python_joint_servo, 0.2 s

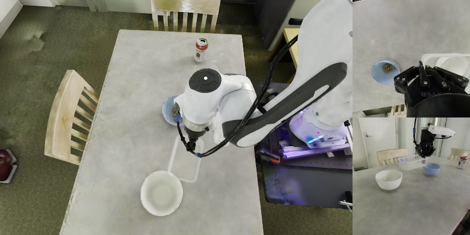R joints 20 9 -6 -135 5 145 19, 500 136 159, 0 5 -100, 18 98 5, 4. Camera 540 395 852, 4 -45 -89, -100 -7 0
arm.servo_j([0.355, 0.158, -0.102, -2.348, 0.092, 2.538, 0.338])
arm.gripper.move(0.004)

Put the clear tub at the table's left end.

arm.servo_j([0.409, 0.175, -0.069, -2.317, 0.076, 2.535, 0.442])
arm.gripper.move(0.000)
